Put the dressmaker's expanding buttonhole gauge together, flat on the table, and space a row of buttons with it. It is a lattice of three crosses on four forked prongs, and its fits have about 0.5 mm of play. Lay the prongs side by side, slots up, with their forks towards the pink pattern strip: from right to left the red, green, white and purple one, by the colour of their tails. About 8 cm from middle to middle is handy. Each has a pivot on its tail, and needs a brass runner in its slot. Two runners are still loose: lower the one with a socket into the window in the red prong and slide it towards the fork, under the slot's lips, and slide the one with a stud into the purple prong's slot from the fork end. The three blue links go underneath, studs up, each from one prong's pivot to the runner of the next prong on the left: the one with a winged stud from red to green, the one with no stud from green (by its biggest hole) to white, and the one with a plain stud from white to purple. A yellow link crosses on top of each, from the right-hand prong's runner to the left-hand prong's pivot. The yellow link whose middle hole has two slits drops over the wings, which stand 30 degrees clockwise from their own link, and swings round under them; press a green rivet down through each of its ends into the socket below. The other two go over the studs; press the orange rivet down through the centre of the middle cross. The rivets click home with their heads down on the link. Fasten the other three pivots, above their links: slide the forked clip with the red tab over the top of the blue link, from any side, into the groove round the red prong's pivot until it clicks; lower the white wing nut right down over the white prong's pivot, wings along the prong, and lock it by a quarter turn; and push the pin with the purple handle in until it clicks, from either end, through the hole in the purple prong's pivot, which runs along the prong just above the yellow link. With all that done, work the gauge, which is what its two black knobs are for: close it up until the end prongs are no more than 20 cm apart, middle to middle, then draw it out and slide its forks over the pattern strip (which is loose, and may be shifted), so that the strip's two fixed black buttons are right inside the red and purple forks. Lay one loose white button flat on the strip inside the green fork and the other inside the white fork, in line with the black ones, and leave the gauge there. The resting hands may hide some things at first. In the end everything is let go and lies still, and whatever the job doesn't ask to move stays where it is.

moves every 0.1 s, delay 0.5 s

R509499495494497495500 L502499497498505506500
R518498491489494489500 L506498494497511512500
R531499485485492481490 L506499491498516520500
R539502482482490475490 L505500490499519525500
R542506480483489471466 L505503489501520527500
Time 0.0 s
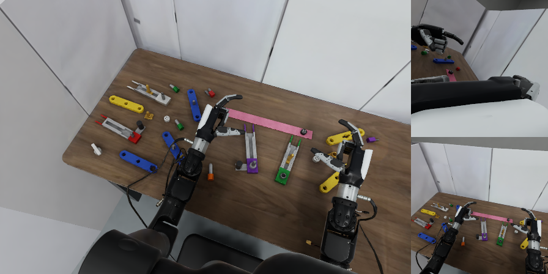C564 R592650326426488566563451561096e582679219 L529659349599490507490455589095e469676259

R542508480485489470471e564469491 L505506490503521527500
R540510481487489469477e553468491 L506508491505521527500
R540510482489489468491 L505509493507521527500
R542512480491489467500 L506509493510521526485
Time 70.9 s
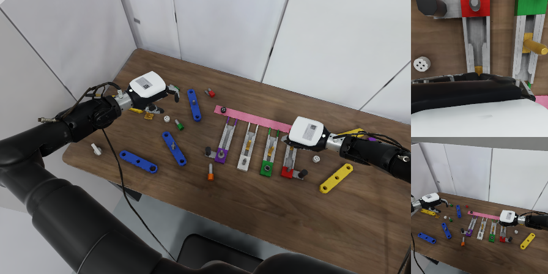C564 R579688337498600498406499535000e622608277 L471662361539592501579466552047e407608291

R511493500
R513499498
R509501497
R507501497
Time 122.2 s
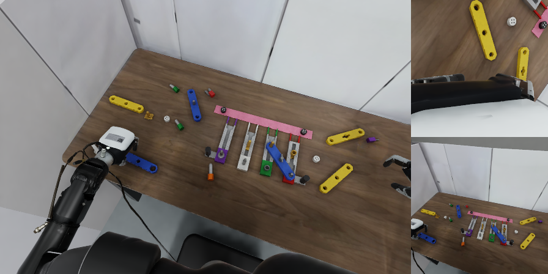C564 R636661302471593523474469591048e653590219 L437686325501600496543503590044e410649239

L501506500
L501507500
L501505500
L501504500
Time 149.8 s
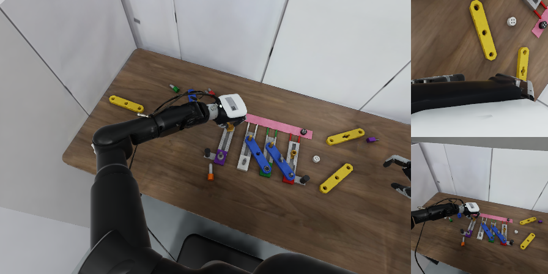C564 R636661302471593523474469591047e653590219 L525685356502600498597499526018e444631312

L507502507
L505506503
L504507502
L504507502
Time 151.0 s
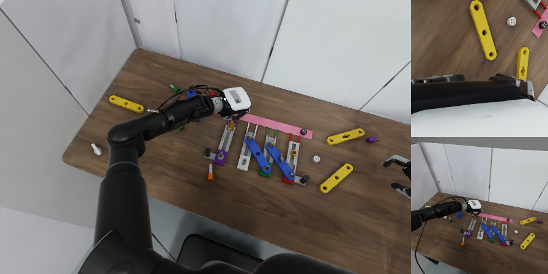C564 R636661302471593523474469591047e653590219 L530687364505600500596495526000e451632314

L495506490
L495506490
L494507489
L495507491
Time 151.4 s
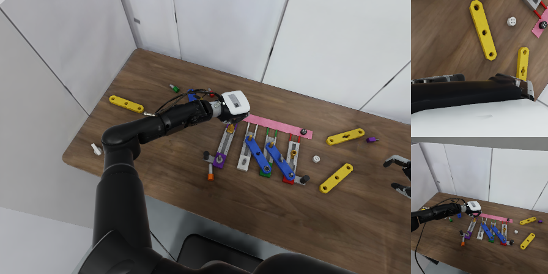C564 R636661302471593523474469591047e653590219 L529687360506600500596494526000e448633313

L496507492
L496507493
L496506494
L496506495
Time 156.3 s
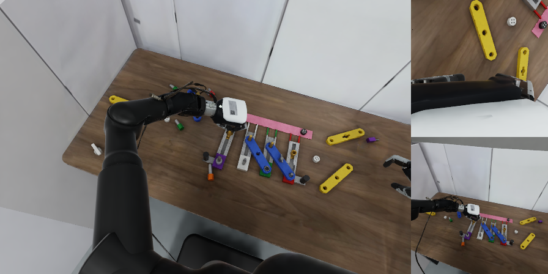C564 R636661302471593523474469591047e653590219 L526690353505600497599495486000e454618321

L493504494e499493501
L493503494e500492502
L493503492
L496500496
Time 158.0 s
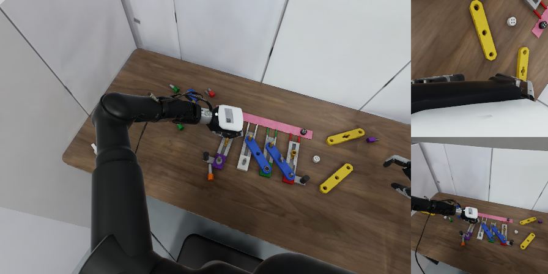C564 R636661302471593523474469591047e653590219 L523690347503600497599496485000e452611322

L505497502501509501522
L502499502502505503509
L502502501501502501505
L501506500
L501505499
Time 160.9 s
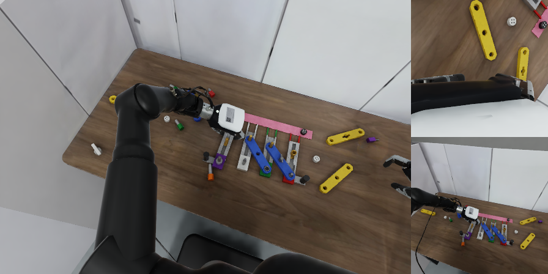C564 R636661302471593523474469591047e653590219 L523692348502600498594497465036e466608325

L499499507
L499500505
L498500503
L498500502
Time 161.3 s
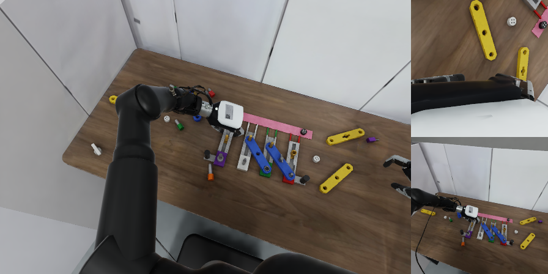C564 R636661302471593523474469591047e653590219 L523692351503600497595496470036e466609325

L498500502
L498500502
L498500502
L498500502
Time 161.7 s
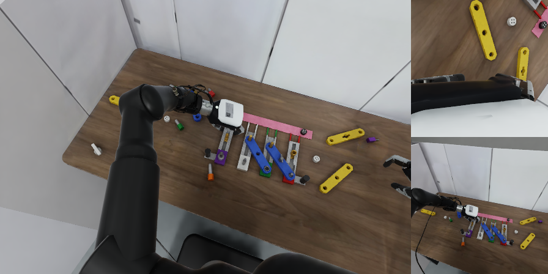C564 R636661302471593523474469591047e653590219 L523692352503600497596496472036e468609325

L499500502
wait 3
L500500500500499500528
L500500500500499500528
L500500499500500500515
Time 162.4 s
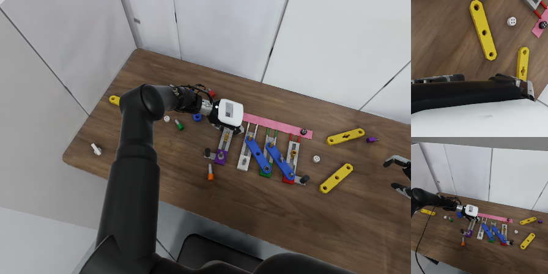C564 R636661302471593523474469591047e653590219 L523692353503600497596497472036e468608325

L500500499500500499505
hold
hold
hold
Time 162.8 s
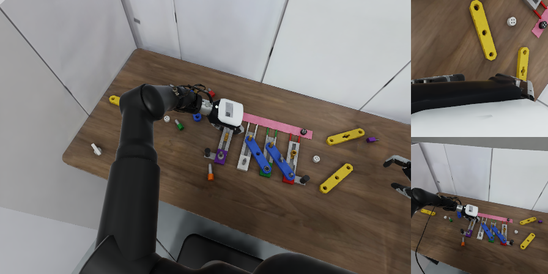C564 R636661302471593523474469591047e653590219 L523692353502600497596497472043e469608325

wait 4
L500495501
L501490502
L497477505501499501500
L493464509502497501500
L475466527506489500496
L458474543510482501500
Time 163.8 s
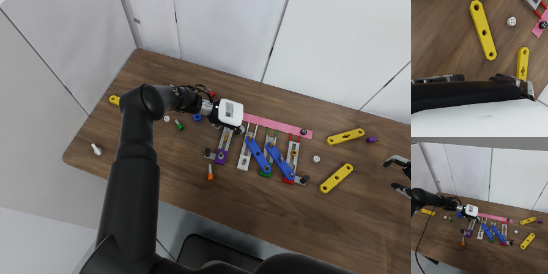C564 R636661302471593523474469591046e653590219 L523692353503600497596496472049e468608325

L444488551511478503494
L439498549510478504495e466504491
L441503548510478504500e472511492
L441505548509477504500
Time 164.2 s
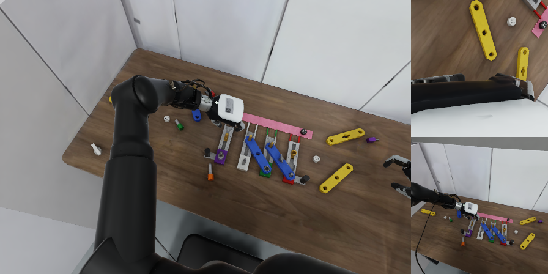C564 R636661302471593523474469591046e653590219 L522684354503600498597496475049e465601325

L455511536506482504500
L469515525505488504500
L485515511502494502500
L498514501
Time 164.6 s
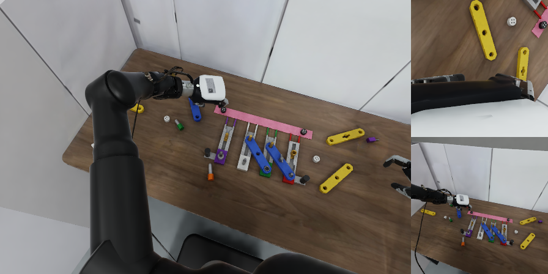C564 R636661302471593523474469591046e653590219 L505678374500599514600500501049e455597324

L502510498
L502508499
L501505500
L502503499
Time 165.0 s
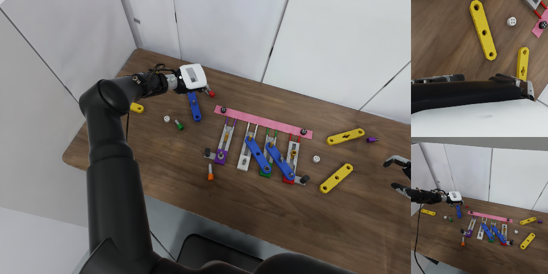C564 R636661302471593523474469591046e653590219 L489680388492597522597503523048e450602323

L502502499
L502501499
L502501499
L502501499
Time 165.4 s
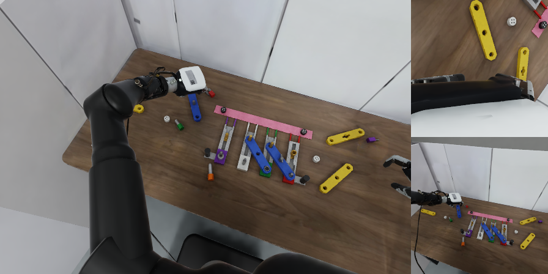C564 R636661302471593523474469591046e653590219 L488684388491597522597504524048e451605323

L502501499
hold
hold
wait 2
L500507500
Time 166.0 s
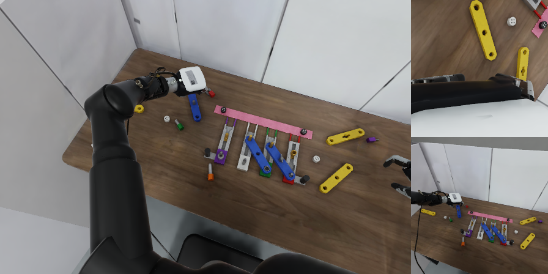C564 R636661302471593523474469591046e653590219 L489684388491597522597504524048e451606323

L500513499
L501515499
L501514498
L501511499
L500507499
L500507499
L501507500
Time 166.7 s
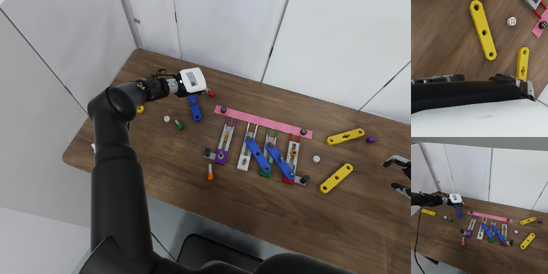C564 R636661302471593523474469591046e653590219 L489687389491597523597503525048e452608322

L501507499
L501506499
L500504499
L500502500
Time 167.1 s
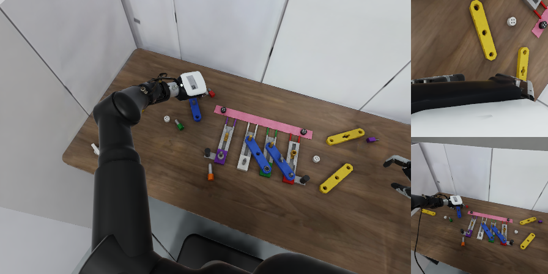C564 R636661302471593523474469591046e653590219 L489690388491597522597504525048e453612322

hold
L500501499500501500469
L500501499500501500470
L500501499500500500489
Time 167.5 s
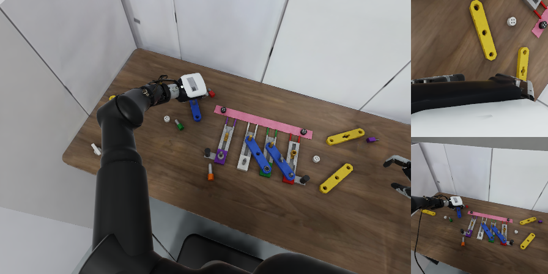C564 R636661302471593523474469591046e653590219 L489692388491597522597504525048e454614322

L500500500500500501491
L499500500500500501491
L501500500500500500491
hold
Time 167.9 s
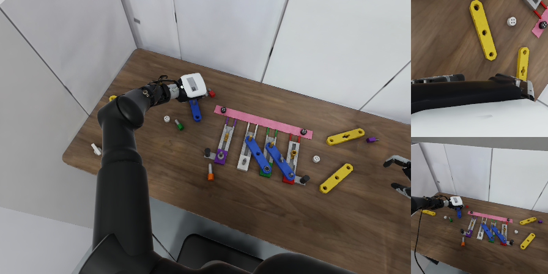C564 R636661302471593523474469591046e653590219 L489693388491597523597503524029e454615322

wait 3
L503488496
L506476492500499500490
L521474473500496500490
L533473462502493499490
L543474449500493498490
L547473442499493498490
L550470442500494498490
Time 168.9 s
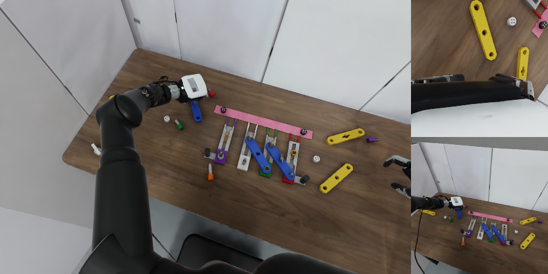C564 R636661302471593523474469591046e653590219 L490692386491597521597504524030e453612322

L550469445501495498490e448608453
L539468451503487497490
L532463448505479499490e494641444
L526465455506477497490e511629446
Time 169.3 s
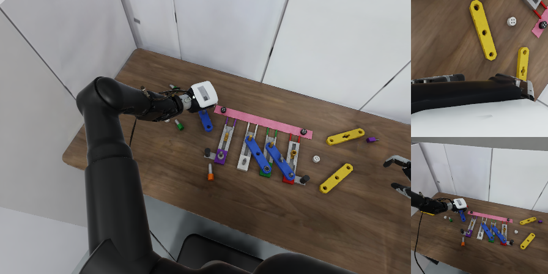C564 R636661302471593523474469591046e653590219 L498687374487597521594505532030e450600323

L523470460505475495490e524615450
L508481473502476493490
L501497481498484493490
L502510488496495495490e508538473
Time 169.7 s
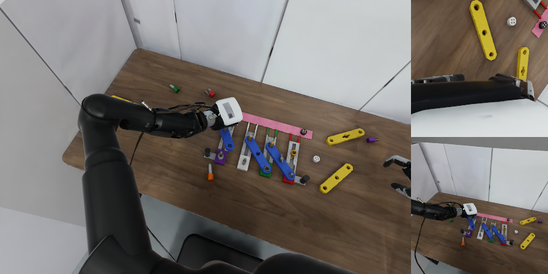C564 R636661302471593523474469591046e653590219 L518682352486597518596509527030e444613318

L500510497e505527479
L499505500
L499504499
L498502501
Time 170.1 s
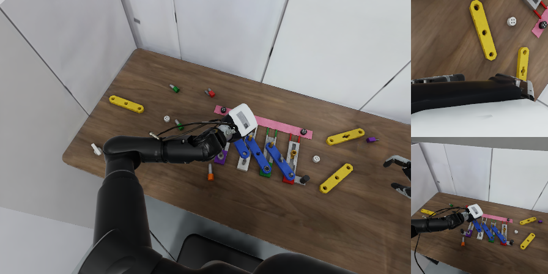C564 R636661302471593523474469591046e653590219 L525674341484596523590505544030e448641308

L499501502
L499500502
L499500502
hold
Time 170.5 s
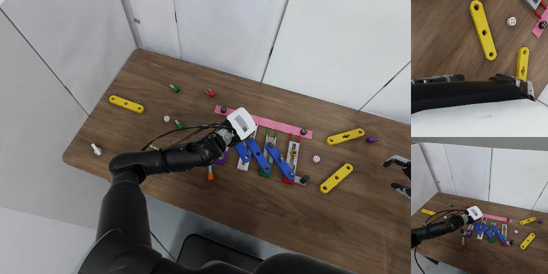C564 R636661302471593523474469591046e653590219 L526676339487597520589503546030e449650301

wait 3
L500502500
L501504500
L501505500
L502505499500501500490e507517486
L502506499e509520483
L503509497
L501510497
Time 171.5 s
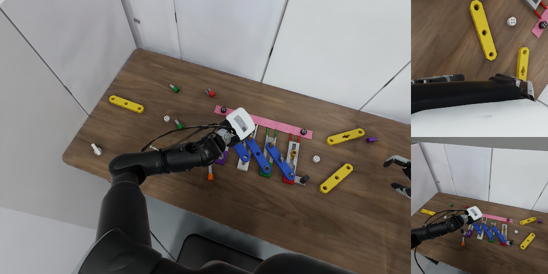C564 R636661302471593523474469591046e653590219 L525677340486597520588503547030e449651300

L501507499
L501504500e505508492
L500502500e505508493
hold
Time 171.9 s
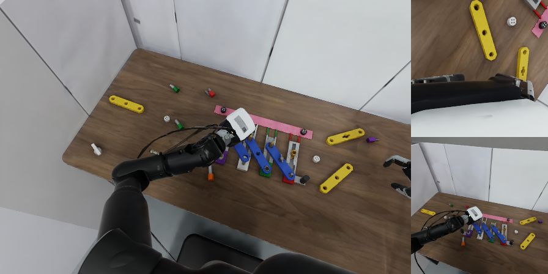C564 R636661302471593523474469591046e653590219 L525678340486597521589503546030e450654297

hold
hold
hold
L501504499
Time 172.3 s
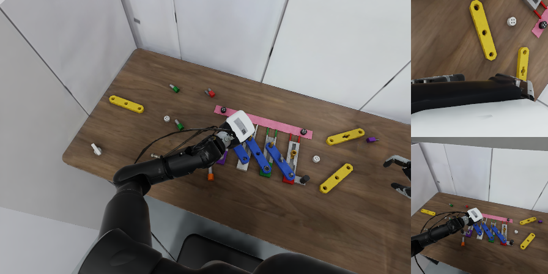C564 R636661302471593523474469591046e653590219 L525680340486597520589503546030e451657294

L501507499
L500509499
L500509500
L500510500e504509490
L501510500e505510489
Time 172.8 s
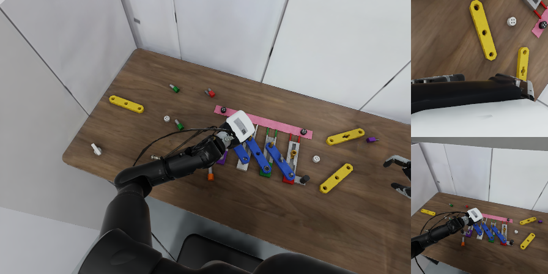C564 R636661302471593523474469591046e653590219 L525681340486597520589503546030e451658293

L501510499
L500510499
L500506499
L500506499
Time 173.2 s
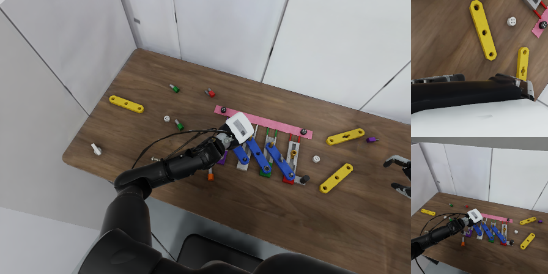C564 R636661302471593523474469591046e653590219 L525683340486597520589503546030e451659292

L500507499
L500508499
L500505499
L500502499
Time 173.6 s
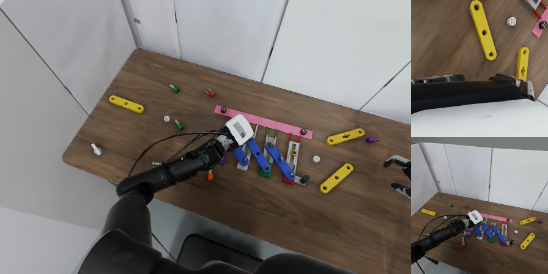C564 R636661302471593523474469591046e653590219 L525687340486597520589503546030e452661289

hold
hold
hold
hold
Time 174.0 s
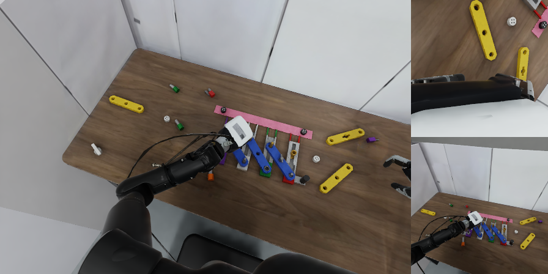C564 R636661302471593523474469591046e653590219 L525689340486597520589503546030e452662288

hold
L500501500499500500528
L500501500499500500528
L500501500500500501516
L500499500500500500506
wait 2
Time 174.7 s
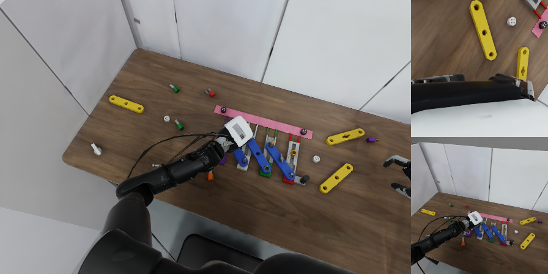C564 R636661302471593523474469591046e653590219 L525689340486597520589503546030e452662287

hold
hold
hold
hold
